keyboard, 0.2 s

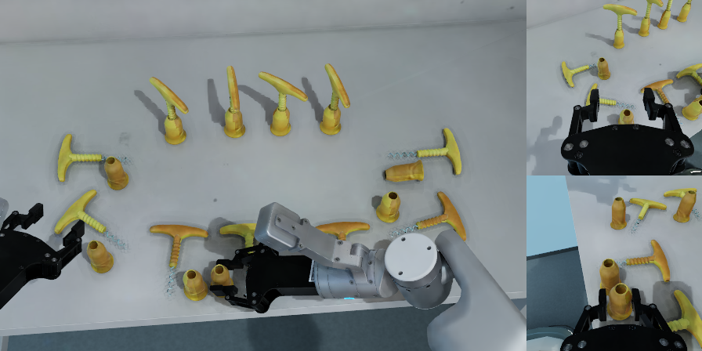R -40 834 354, -89 44 16, 18 -1 98, 29. L -238 719 371, 37 38 85, 91 0 -41, 49. Camera 870, 1 85 52, 100 -1 0

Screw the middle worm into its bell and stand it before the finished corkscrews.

R> x29 L> x1
